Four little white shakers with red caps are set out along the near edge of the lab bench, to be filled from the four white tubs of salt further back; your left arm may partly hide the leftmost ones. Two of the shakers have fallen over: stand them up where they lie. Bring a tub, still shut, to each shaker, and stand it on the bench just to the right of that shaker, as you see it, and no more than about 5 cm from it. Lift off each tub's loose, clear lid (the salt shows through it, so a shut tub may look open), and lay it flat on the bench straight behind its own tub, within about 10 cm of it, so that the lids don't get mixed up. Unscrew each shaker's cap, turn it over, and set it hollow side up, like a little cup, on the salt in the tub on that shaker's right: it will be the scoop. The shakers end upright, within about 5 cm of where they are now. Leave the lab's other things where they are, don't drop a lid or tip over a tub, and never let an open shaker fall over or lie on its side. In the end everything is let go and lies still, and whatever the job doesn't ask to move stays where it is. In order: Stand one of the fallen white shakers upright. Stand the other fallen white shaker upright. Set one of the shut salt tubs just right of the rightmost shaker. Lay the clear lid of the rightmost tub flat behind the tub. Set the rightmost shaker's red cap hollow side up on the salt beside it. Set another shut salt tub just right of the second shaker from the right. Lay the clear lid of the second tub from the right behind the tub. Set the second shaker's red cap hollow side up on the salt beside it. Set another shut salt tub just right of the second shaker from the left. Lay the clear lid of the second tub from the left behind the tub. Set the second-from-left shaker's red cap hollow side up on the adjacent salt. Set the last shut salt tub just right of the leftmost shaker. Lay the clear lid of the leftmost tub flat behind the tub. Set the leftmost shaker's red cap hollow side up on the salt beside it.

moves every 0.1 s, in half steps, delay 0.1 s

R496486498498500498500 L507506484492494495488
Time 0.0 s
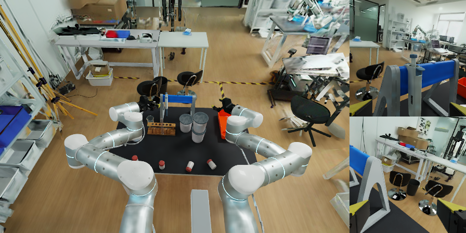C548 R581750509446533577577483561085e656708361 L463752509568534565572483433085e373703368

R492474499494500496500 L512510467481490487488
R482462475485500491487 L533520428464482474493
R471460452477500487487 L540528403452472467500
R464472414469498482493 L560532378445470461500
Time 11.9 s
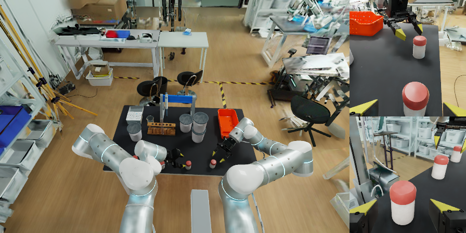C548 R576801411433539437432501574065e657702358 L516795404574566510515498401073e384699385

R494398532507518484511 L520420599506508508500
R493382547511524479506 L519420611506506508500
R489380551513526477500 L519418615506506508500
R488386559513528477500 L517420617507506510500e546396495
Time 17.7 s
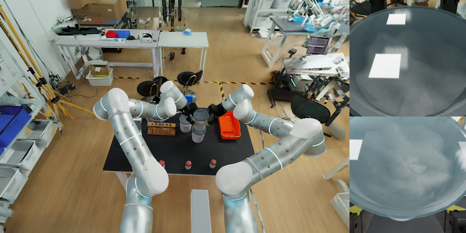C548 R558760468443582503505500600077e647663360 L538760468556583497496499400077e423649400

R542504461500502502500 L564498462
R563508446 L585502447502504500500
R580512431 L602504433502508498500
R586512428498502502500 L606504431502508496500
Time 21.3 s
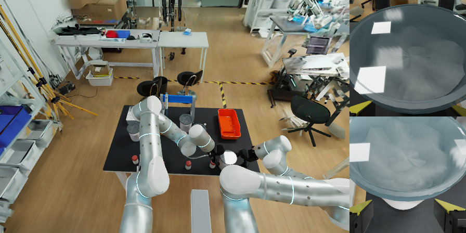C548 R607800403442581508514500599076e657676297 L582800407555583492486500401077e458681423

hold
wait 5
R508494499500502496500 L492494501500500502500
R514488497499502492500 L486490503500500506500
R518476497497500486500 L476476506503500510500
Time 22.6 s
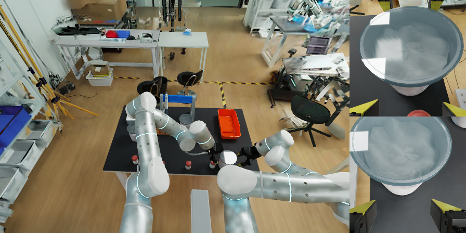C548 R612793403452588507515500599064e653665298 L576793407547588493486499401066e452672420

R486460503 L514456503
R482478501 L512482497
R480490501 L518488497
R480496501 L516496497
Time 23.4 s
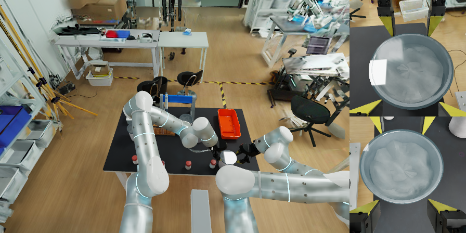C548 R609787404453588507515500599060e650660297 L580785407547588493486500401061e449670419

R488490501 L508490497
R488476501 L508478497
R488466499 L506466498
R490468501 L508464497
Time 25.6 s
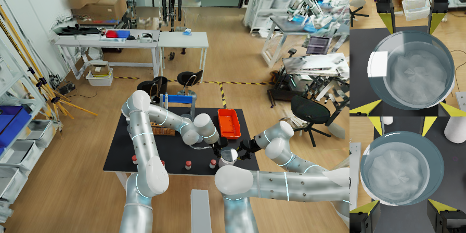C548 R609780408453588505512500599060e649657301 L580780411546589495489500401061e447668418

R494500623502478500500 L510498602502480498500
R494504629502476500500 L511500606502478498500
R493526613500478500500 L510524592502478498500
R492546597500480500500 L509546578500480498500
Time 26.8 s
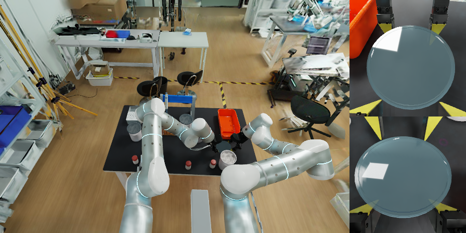C548 R608813441453588495489500599060e659683346 L582812438548588505512500401061e463686424

R506512502 L494518502
R508506501 L492510503
R516502501 L486504503
R520498503 L482500501e482498499
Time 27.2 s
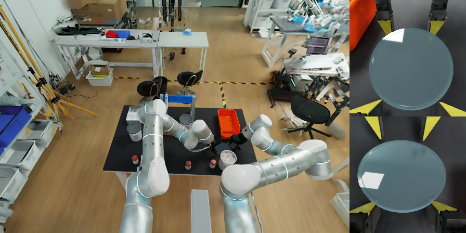C548 R608816442453588494489500599060e659684347 L582815438548588505512500401061e464687424

R524486502 L476488500e474488498
R526474504 L468482502
R526468506 L470480502
R520470505 L480476501
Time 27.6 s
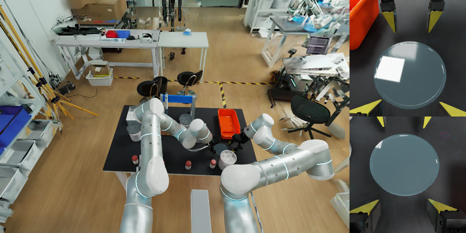C548 R612813442453588494488501599060e659683346 L578811437548588505512500401061e461685424

R512484503 L488486501
R506494502 L496494500
hold
hold
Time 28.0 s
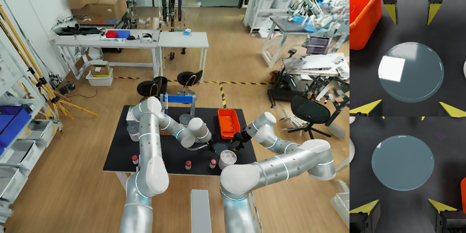C548 R614810442453588494489500599060e659681345 L577809437548588505512500401061e457684423

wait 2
Le476518502
Le454536503
L493508508e448548501
L482518507e446552499
L476528504501500508500e446558497
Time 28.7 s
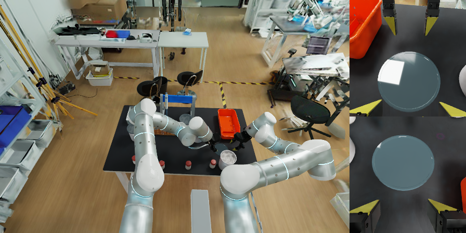C548 R614810442453588494489500599060e659681344 L580804437551586505512499401061e450689423

L468542502501500510500e446564495
L468544500503500510500e443572494
L476536498501500508500e437588490
L490520499e443580492
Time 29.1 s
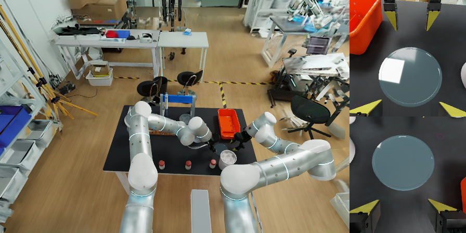C548 R614810442453588494489500599060e659681344 L577807437549587505511499401061e444695423

L494512498e455568491
L494514498
L496512498
L502506496
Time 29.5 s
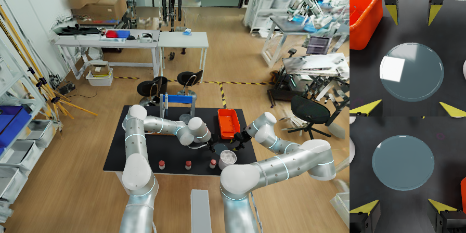C548 R614810442453588494489500599060e659681344 L576809438548588505512499401061e439702422

L508498494
L510498493
L512494497
L512492499
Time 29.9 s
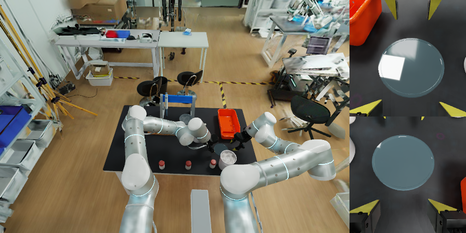C548 R614810442453588494489500599060e659681344 L575810437547588505512500401061e438703422

L508494499
L504496498
hold
hold
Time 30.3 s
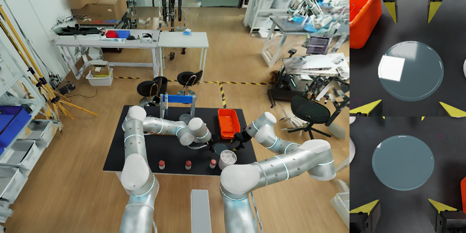C548 R614810442453588494489500599060e659681344 L576809437547588505512500401061e437704422

R498482496496508506500 L499484492502496496510
R496462494491514513500 L497470486503494492510
R495426488479528523500 L492438470507488484506
R491396487470540532500 L487414459511482477500
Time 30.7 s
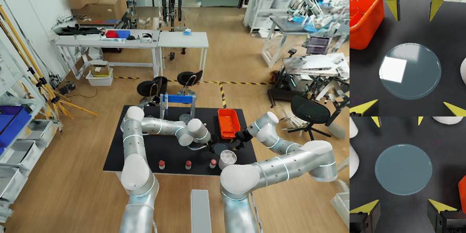C548 R612804441446584493497507600060e659679342 L575806436550586510516502401070e433705421

R495380486466542534500 L482414437510482471500
R493376482462542536500 L479424423510480467500
R486382471458540537500 L468460404510482469500
R479388457454536537500 L463478394510484469500
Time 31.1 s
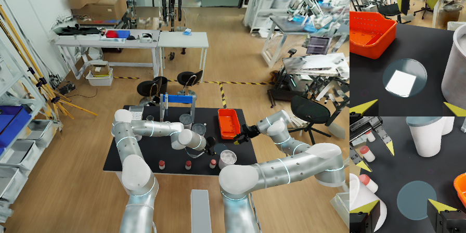C548 R609780437423563492522537590060e658673334 L570794425562574526533505406070e418708414

R468396442450530537500e489462457 L463504392508486469500
R464404430448526537500 L463528396506484470500
R464420432452522535500 L466550410504486474500
R466432436458518531500 L471558420502488476500
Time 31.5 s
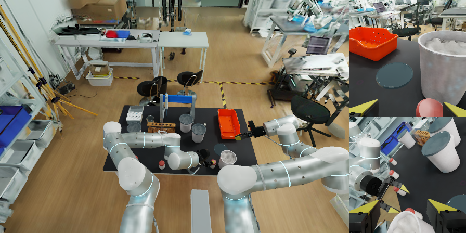C548 R603757427407537493524573564060e656666325 L564796408573556540546504411070e404724403

R480464461477508517500 L479540451499492488500e457598419
R491492483494502504500 L488518473e477548453
R496500496 L498500494
hold
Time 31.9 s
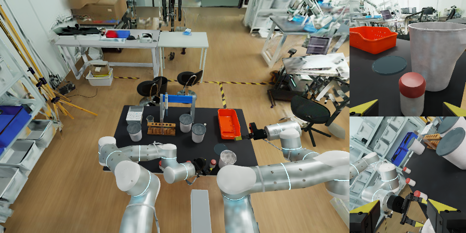C548 R600751420404526494519583552060e655664320 L561802400574550544550500414070e397740390

hold
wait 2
R498502500492500501500 L508506503
R496500500484502503500 L516516507
R490502499470506504500 L529536518e523552490
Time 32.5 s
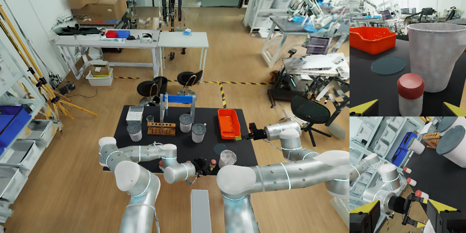C548 R599751420403525494519586548060e655663320 L562803400575550543550500414070e398742390

R486502499458508505500 L538550524e533570486
R482502495452508507500 L532556526
R480504495450508507500 L528554524
R480506493450506507500 L521534519e521544485
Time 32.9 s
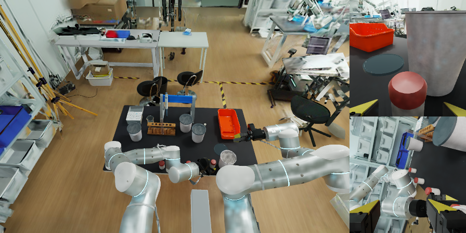C548 R597750421402519495518597517060e654660325 L570810403575550543550500413070e403752389

R480504493448506507500 L513520513e508546469
R480504493448504507500 L501518508
R480504493450504507500 L496512504
R480506495448502507500 L498504502500500500460e496526470
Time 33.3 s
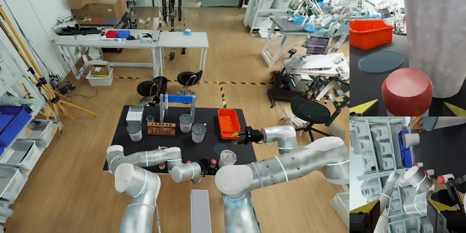C548 R594749420401511494512597479060e651657332 L572813405575550543550500413070e406758386

R478504493448502509500 L500502502500500500460e495534460
R480506495448500507500 L496508504496496498470
R482504493448500507500 L494506506498498500486
R480506495448498507500 L494498504500500502486
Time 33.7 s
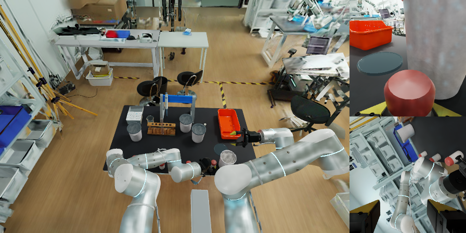C548 R591749420400502494505582443060e649654340 L573812405576549543550499413041e405762381

R480506495448498507500 L492490504500500502486e489528457
R480506495448496507500 L490458501e480532443
R482504495448496507500 L488432499496492496490
R482504495450494507500 L490392499500488496490
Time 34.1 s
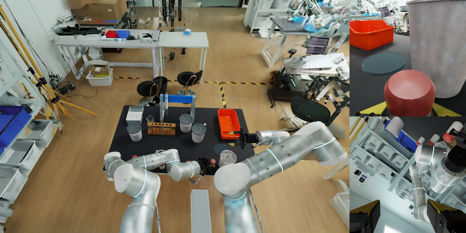C548 R587749420400494494502554416060e646653349 L570809406574552544551500414041e403764377

R482504495450494507500 L492366499502488496490
R482506497448492505500 L499350508504488494490
R482506495450492505500 L503352522504486494490e508526475
R484504497460494505500 L509360542504484494490e528530494
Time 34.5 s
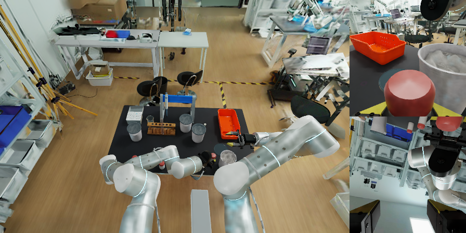C548 R584748420401486494503519402060e643653357 L568788408568552551560501420041e400764372

R488504497466494504500 L512364555504484494490
R492504497482496503500e499508512 L511386553504488496490
R496504498e504506502 L511402545504492496490
L508444524
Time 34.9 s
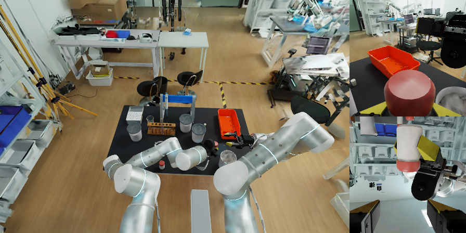C548 R582749419402483494506500400060e641653362 L569767418563551559568500427041e406768375

L504472508e507496512
L500494498e498496504
L500496498
L500496498
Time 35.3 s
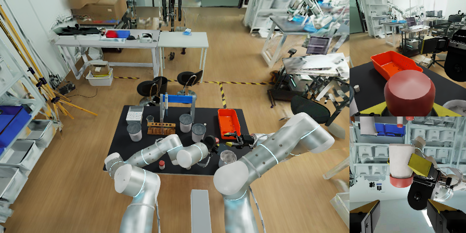C548 R582749419402483494506500400060e641654362 L570763420562550560569500428041e408767378

L500496498
L500496498
hold
hold
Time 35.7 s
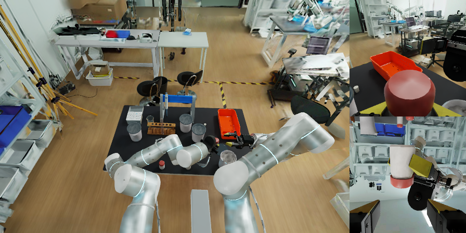C548 R582749419402483494506500400060e641654362 L570762420563550560569500427041e408768378

hold
hold
R490502499
R480504499
R458504497
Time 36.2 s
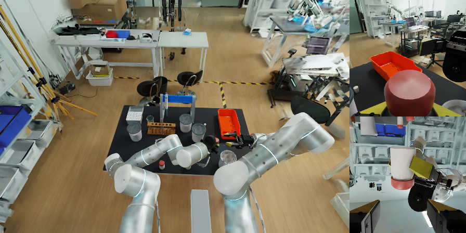C548 R581749419402483494506500400060e641654362 L570762420563550560569500427041e408768378

R442506498 Le497484514
R435504494 Le495480518
R437504494
R451502493
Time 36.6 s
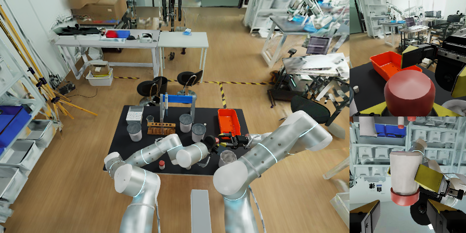C548 R572751419402484494506500400060e639652364 L570762420563550560569500427041e407766379

R464498494
R480498497 Le495480518
R488500497 Le495478520
R494500496500500500465
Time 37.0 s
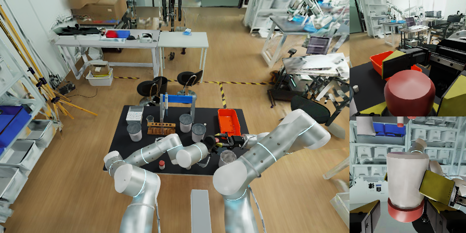C548 R566751419402483494506500400059e638652365 L570762420563550559569500427041e407764380

R496502498500500500465
R498500498500500500479
R498500498500500500483
R498500498500500500483
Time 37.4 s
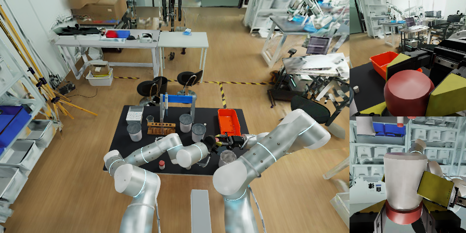C548 R566751419402483494506500400042e638652365 L570762420563550560569500427041e407763381

R498500500500500500483
R498500498500498500490
R498500498500496500490
R498500498500484500490 L502500500500510500490
R500500498500474500490 L502500500500516500490e481470509
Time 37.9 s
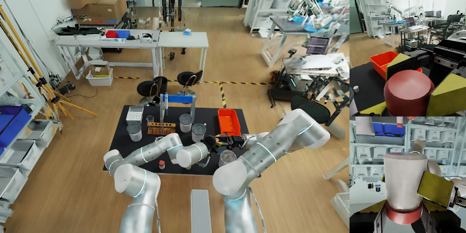C548 R566751418402483492509500400042e637652366 L570762419564550558567500426041e406762382

R498502504500466500490 L498502504500520500490e477464511
R498502504500458500490 L500502504500524502490
R498504506502456500490 L499506508500524502490
R499506508504456500490 L499506510500524500490
